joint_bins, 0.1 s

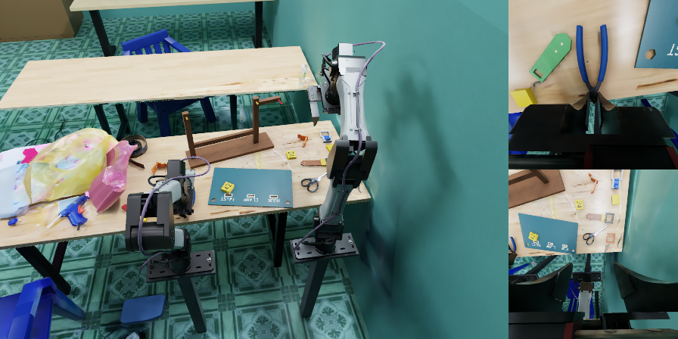R joints -11 85 109 -86 -4 -9, 274 -279 317, 48 -2 -88, -3 -100 0, 87. L joints -4 60 21 -23 1 7, 198 217 18, 47 -5 -88, -18 -98 -4, 15. Camera -539 74 974, 69 -10 -72, -14 -99 0

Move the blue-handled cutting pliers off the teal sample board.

128 128 128 128 128 128 255 128 128 128 128 128 128 0
